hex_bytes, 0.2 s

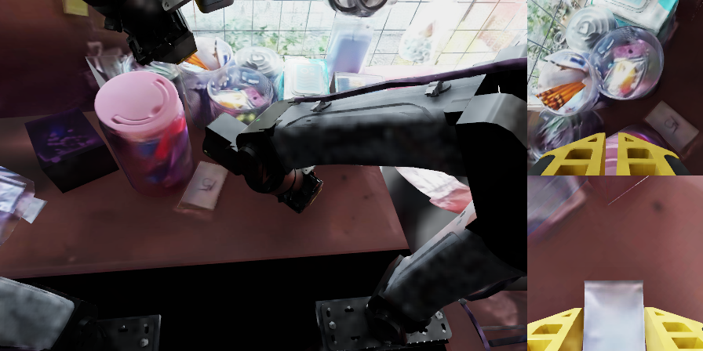R 91 497 321, 38 81 45, 75 1 -66, 35. L -91 270 390, 36 80 48, 45 30 -84, 4. Camera 555, 5 83 56, 100 -6 0

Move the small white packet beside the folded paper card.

75A6A687D89C804726BC7800800800800800800F64
